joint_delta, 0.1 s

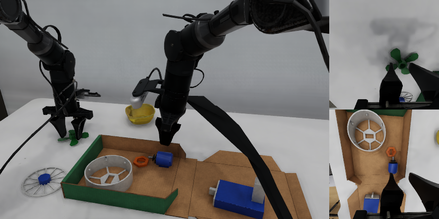R joints 37 134 -104 5 53 -53, 369 33 94, 7 17 -98, 100 0 7, 43. L joints 3 136 -91 2 48 2, 434 331 18, -2 0 -100, 0 -100 0, 45. Camera -167 -73 435, 88 18 -45, 20 -98 0

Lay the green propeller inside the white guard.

R500500500500500500501 L500497510500482499501
